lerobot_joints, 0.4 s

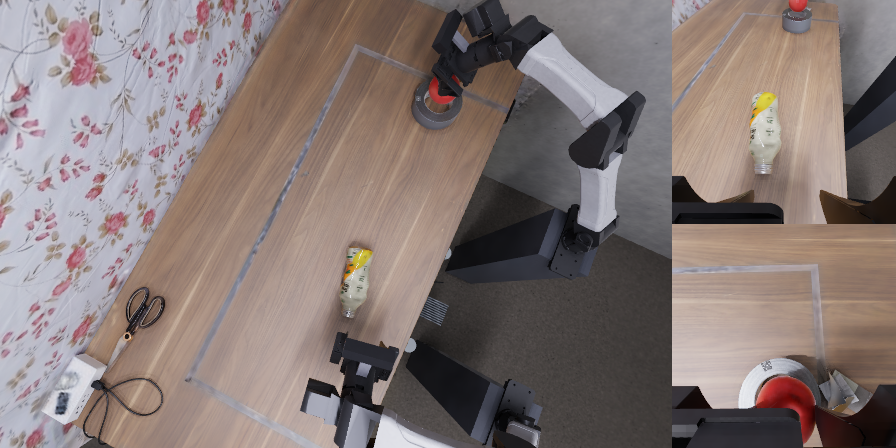R joints -26 132 127 -56 -14 -22, 484 -460 119, 53 0 -85, -1 -100 -1, 64. L joints 9 121 109 -78 50 88, 418 215 135, 13 -75 -64, -98 -18 2, 74. Camera 519 143 987, 8 -16 -98, -91 -43 0
{"right_j1.pos": -26.0, "right_j2.pos": 131.8, "right_j3.pos": 127.2, "right_j4.pos": -56.3, "right_j5.pos": -13.5, "right_j6.pos": -21.9, "right_grip.pos": 86, "left_j1.pos": 9.2, "left_j2.pos": 120.7, "left_j3.pos": 109.0, "left_j4.pos": -77.9, "left_j5.pos": 49.8, "left_j6.pos": 88.2, "left_grip.pos": 100}

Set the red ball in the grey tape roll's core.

{"right_j1.pos": -25.3, "right_j2.pos": 130.7, "right_j3.pos": 118.6, "right_j4.pos": -48.9, "right_j5.pos": -13.2, "right_j6.pos": -21.7, "right_grip.pos": 81, "left_j1.pos": 9.2, "left_j2.pos": 120.7, "left_j3.pos": 109.0, "left_j4.pos": -77.9, "left_j5.pos": 49.8, "left_j6.pos": 88.2, "left_grip.pos": 100}
